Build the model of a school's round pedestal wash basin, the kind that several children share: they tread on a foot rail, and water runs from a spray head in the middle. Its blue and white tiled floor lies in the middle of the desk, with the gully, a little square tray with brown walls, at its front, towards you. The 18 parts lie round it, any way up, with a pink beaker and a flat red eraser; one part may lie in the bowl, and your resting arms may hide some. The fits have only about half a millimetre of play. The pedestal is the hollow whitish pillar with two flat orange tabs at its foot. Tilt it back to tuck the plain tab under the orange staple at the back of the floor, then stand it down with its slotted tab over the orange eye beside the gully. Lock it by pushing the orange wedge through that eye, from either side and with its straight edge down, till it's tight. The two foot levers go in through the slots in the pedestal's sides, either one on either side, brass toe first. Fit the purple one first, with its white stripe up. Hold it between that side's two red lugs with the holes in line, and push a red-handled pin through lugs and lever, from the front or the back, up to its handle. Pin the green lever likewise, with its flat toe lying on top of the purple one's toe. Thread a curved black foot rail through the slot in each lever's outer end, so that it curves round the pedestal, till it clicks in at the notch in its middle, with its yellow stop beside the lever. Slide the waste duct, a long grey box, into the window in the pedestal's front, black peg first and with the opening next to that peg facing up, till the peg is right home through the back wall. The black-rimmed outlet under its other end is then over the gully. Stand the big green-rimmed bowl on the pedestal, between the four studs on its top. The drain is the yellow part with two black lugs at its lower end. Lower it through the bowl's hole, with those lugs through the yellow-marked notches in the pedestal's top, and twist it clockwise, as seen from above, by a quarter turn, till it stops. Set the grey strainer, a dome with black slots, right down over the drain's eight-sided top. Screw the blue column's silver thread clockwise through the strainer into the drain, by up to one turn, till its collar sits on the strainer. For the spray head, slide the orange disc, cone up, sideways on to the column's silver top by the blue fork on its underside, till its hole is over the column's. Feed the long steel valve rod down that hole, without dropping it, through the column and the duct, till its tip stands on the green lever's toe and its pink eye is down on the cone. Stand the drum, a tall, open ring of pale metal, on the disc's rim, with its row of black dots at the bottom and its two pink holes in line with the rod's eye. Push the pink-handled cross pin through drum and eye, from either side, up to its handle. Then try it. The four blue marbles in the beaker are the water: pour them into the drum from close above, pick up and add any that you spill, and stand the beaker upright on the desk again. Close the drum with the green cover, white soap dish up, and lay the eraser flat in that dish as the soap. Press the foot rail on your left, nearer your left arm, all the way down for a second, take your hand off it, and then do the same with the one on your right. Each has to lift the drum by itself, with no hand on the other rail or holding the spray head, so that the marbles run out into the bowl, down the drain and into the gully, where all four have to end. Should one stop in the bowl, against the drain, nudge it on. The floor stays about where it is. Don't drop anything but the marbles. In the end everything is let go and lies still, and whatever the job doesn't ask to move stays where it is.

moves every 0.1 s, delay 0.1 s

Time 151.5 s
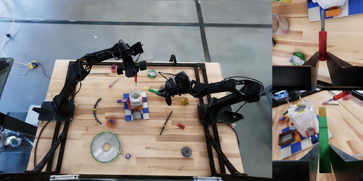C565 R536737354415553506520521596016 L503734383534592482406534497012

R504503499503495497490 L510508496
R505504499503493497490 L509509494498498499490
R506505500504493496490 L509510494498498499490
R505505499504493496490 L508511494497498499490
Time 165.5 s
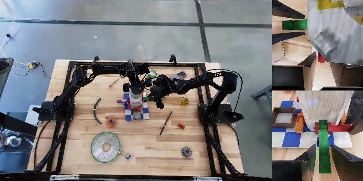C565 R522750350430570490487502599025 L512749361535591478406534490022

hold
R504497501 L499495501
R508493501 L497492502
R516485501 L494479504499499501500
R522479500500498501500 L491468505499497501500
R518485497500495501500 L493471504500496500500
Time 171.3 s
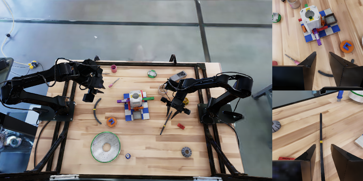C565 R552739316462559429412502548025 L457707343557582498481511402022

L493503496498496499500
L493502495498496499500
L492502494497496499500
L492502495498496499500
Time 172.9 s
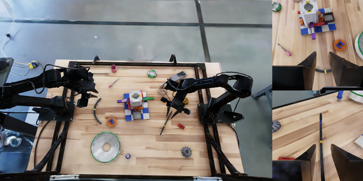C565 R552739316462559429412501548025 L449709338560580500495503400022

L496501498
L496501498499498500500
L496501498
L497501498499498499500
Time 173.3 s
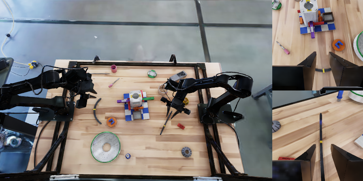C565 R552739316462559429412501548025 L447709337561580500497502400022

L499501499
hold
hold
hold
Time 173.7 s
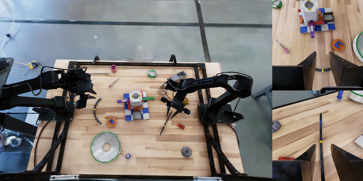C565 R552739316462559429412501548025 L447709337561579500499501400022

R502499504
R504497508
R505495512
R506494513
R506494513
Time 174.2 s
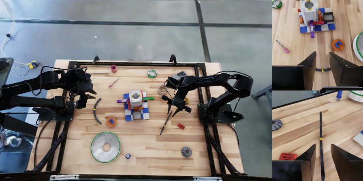C565 R554738320462559429412502548025 L447709337561579500499501400022

R504496509
R500501501
R496507495
R494508491
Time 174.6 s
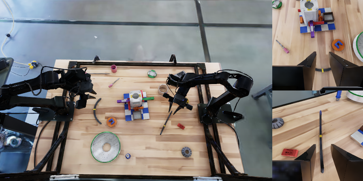C565 R555738321462559429412501548025 L447709337561579500499501400022

R495509490
R495509489
R495507492
R495507491
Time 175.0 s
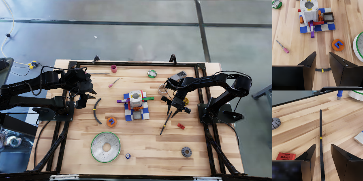C565 R552741317462558428412501548025 L447709337561579500499501400022

R495507490
R494509489
R496507492
R496507492
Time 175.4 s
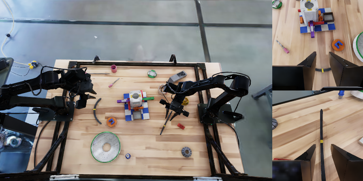C565 R550744313462559429412501548025 L447709337561579500499501400022

R495508491
R494508489
R496505494
R497505494
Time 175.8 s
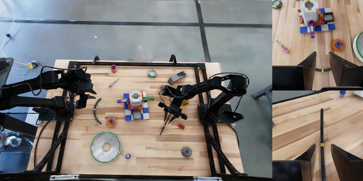C565 R548747310462559429412501548025 L447709337561579500499501400022

R496506493
R496507492
R497504496
R498503496
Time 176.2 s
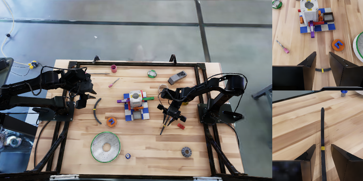C565 R547749307462559429412501548025 L447709337561579500499501400022

R497504495
R496505494
R497504496
R498503496
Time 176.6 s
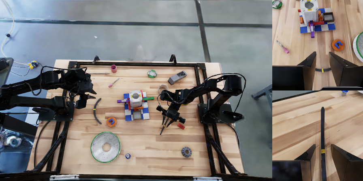C565 R546751305462559429412501548025 L447709337561579500499501400022

R498503496
R498504496
R498503497
R499501498
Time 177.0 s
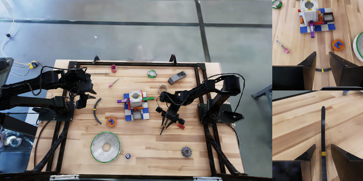C565 R545752304462559429412501548025 L447709337561579500499501400022

R499501499
R498502498
R497503497
R499503497
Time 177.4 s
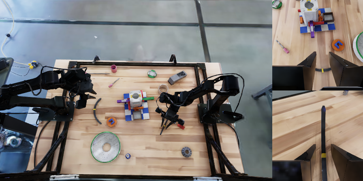C565 R545753303462559429412501548025 L447709337561579500499501400022

R498502497500499501500
R498502497
R498502497
R498503497
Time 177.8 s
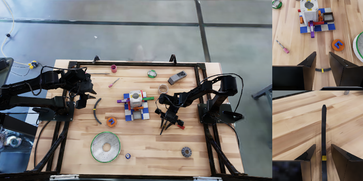C565 R544754302462559428412501547025 L447709337561579500499501400022

R498503496
R499502498
R499501500500501500475
R500500500500500500475
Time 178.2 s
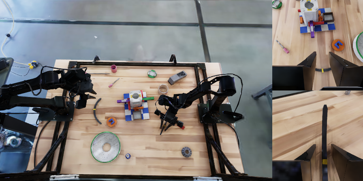C565 R544755301462559428412501547013 L447709337561579500499501400022

R499500500500500500487
R499500500500500500494
R499499500500500500494
R500500500500500500494
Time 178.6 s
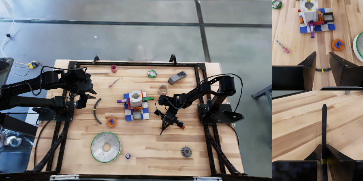C565 R544755301462559428412501547006 L447709337561579500499501400022

hold
hold
hold
hold
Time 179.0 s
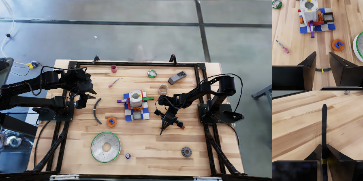C565 R544755301462559429412501547006 L447709337561579500499501400022

R500495500 L504500498502501500507
R500490500 L509500497504503500507
R499486501500501499494 L512499495505504499505
R499485500 L513498495505503498500
R498484500499502499494 L513498495505503498500
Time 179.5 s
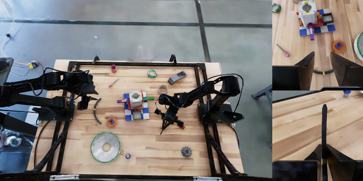C565 R543750301462559429412502548006 L451709334562578501494507400028

R499485501499502498494 L512499496505503499500
R499488501 L510499497504503499500
R497491501499502498494 L511498496504503498500
R496493501498504496494 L512498495504503498500
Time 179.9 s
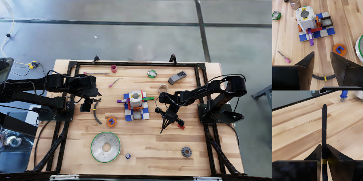C565 R543746301462559429413504550007 L455709333564577503490512401028

R495493502498505495494 L514497494505504498500
R495493502498505495494 L514497494506504498500
R494492502498505496494 L514498494506503497500
R496495502498503497494 L509498496504502498500
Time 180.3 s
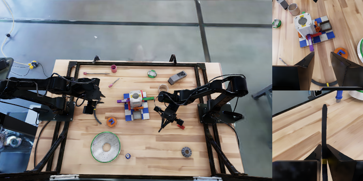C565 R541743302461559430418512556007 L461708330566575506486520403028

R496495502498503497494 L509499496503502499500
R496495502498504496494 L512498496504503498500
R496494502498505496494 L514497494505504498500
R495494502498505496494 L514498494506504498500
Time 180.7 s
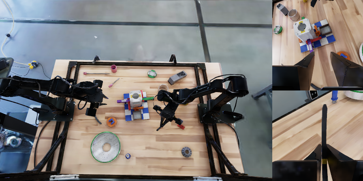C565 R539741303460559430421517559007 L465708328568573507483526405028

R496494501498505495494 L514497494506504498500
R496494502498504496494 L512498495505503498500
R496494502498504496494 L512497495504503498500
R495494502498504496494 L513498494505504498500
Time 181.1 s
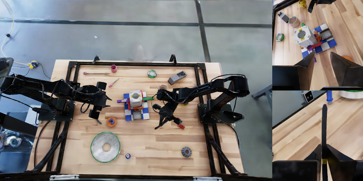C565 R538739303459559431426523563007 L470708326570571509479532408028

R495494502497505496494 L514498494505504498500
R495494502497505496494 L515498494505504498500
R495494502498505495494 L514497494505504498500
R496494502498504496494 L512498496505503498500
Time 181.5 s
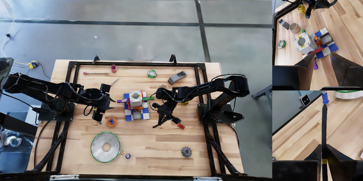C565 R536736304458559431432530567007 L475707323573568509475539412028

R496494502498504496494 L512498496505503498500
R495493502498505496494 L513498495505503498500
R494492502497505495494 L514497494506504498500
R495494502497505495494 L514498494506504498500
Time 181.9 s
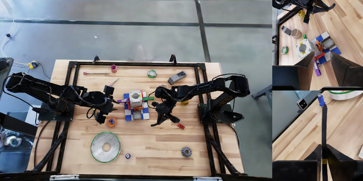C565 R534734305457560432439536570007 L480707321575566511472546416028

R495494502498505495494 L515497494506504498500
R497495501499503497494 L510499496503502499500
R495494501498504496494 L509498497503502499500
R494492502497506495494 L511499495505503498500
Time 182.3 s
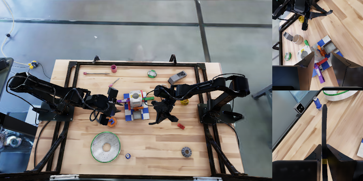C565 R532732306457560433444541572007 L484707319576564511469551420028

R493491503496507493494 L515498494506504498500
R494492502497506493494 L514498495505504498500
R492490503497507493494 L513498495505504498500
R492489504496508492494 L513498495505503498500
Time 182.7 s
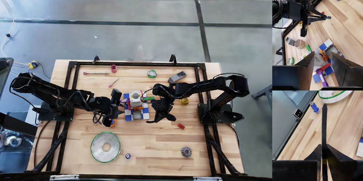C565 R530728307456561434456549575007 L490707317579560511467558425028

R491488503495509492494 L513498494505503498500
R492490503495509492494 L511498495504503499500
R492490503496508492494 L510498496504503499500
R493491502497507493494 L508498497503502499500
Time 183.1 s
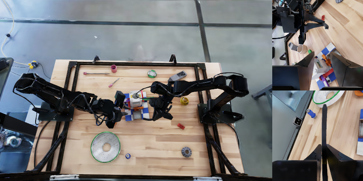C565 R526724308455561435471559576007 L494706314580558512465563431028

R494492503497506494494 L507498498503501499500
R494494503497505495494 L506498498502501499500
R495494502498505495494 L505499498502501499500
R495493501498504496494 L504499498
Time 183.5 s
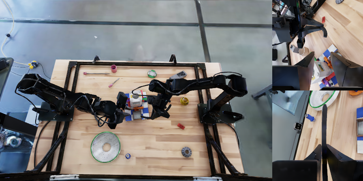C565 R524721309455562436481563575007 L496706313581557512464565433028

R495494502498504496494 L504498498501501499500
R496495502498504496494 L503498498
R496496501498504497494 L503498498501501499500
R498496501499503498494 L502500499
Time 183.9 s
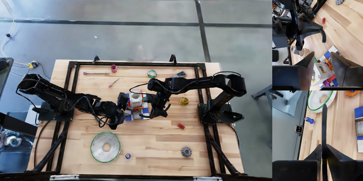C565 R522719310455563437489566574007 L497706313582556512464566434028

R498497501499502497494 L502499500
R497496502499503497494 L502499500501501500500
R497497502498503497494 L502499499
R497496501498503498494 L502498498
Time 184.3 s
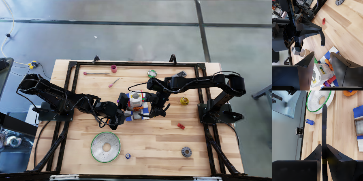C565 R521718310455564438494568573007 L498706312582556512463567436028

R497496502499503498494 L502499498501501499500
R497496501499503497494 L502499499
R497496501498503497494 L502500499
R497496501498503497494
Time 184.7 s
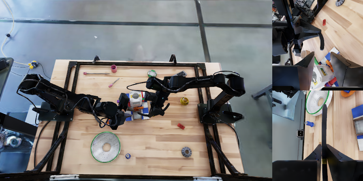C565 R520717311454564438499569572007 L499706312583555511463568436028

R497496502499503497494 L502499499
R498496501 L502498500
L501498500
hold
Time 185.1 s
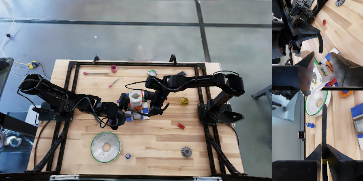C565 R520715311455564438503570571007 L499706312583555511463568436028

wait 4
L503502499
L507504501501500499500
L511507502
L513509502501500499500
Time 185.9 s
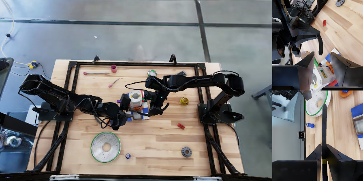C565 R520715311455564438503570571007 L501707312583554512464569437028

L513509502
L512507502
L511506502
L509506502
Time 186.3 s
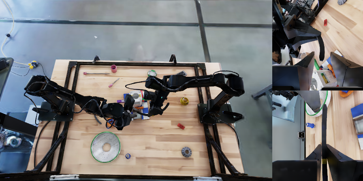C565 R520715311455564438503570571007 L506711313583554512464569437028

L506503501
L505503501
L505503501
L504502501
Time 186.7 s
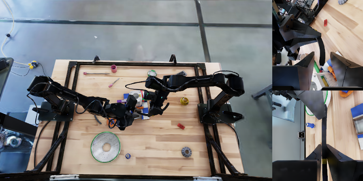C565 R520715311455564438503570571007 L508712313583554512464569437028

L504502501
L504502501
L504503501
L504502501
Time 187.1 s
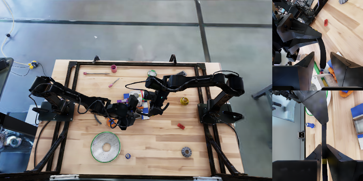C565 R520715311455564438503570571007 L510713313583554512464569437028

L504502501
L503501500
L501501500500500499473
L501500500500500499473
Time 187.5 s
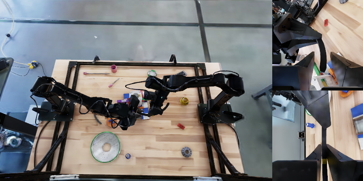C565 R520715311455564438503570571007 L511713313583554512465569437017

L500500501500500500484
L500499500500500500491
L500499500500500500491
L500500500500500500491
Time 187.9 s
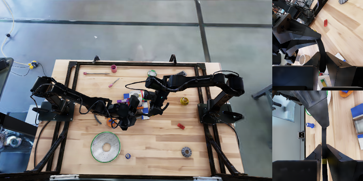C565 R520715311455564438503570571007 L511714313583554512464569437010

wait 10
R499501500500500500514
R499500500499500500509
R500500500499500500506
hold
hold
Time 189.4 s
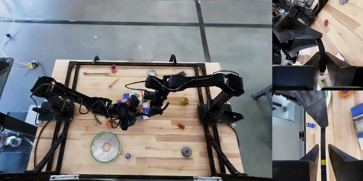C565 R520716311455564438503571571015 L511713313584554512465569437010

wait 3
R501498502
R502496504
R506490509
R510486513
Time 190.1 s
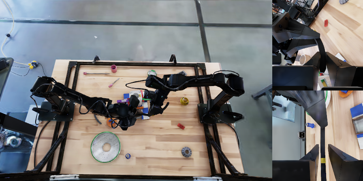C565 R521714313455564438503571571015 L511714313584554512465569437010

R513481519
R515478521
R509486513
R503496504
